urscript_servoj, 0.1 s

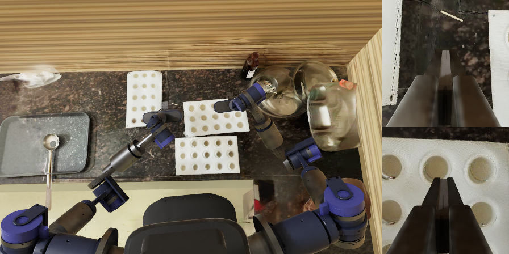R joints 136 -76 -107 -93 14 113 28, 554 -230 102, 40 -3 -92, 4 -100 5, 0. L joints 49 102 -51 -82 1 96 -56, 545 46 92, 47 -15 -87, -6 -99 14, 0. Camera 19 -20 1323, 34 -2 -94, -8 -100 -1
servoj([2.3664, -1.3327, -1.8694, -1.6220, 0.2385, 1.9651, 0.4868]) # right
rq_move(255) # right
servoj([0.8585, 1.7852, -0.8828, -1.4329, 0.0115, 1.6809, -0.9801]) # left
rq_move(255) # left

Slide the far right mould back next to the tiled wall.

servoj([2.3039, -1.2270, -1.8351, -1.7034, 0.2878, 2.0076, 0.4221]) # right
servoj([0.8699, 1.8089, -0.7849, -1.4059, 0.0481, 1.6396, -1.0644]) # left
